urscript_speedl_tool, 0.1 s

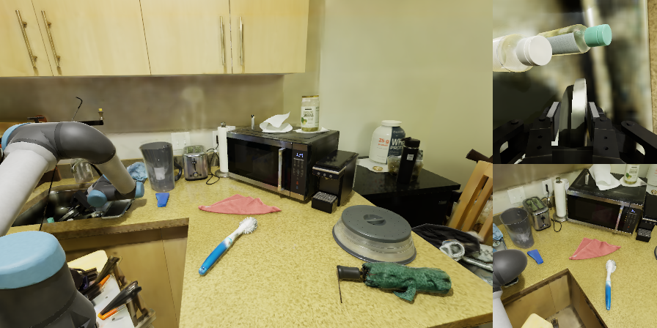R -888 590 1009, -78 62 -5, -62 -78 10, 26. Camera 542, -1 33 94, 100 2 0

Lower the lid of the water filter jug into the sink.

speedl(in_tool([-0.004, 0.002, -0.003, -0.01, -0.05, 0.02]), a=5)
rq_move(255)
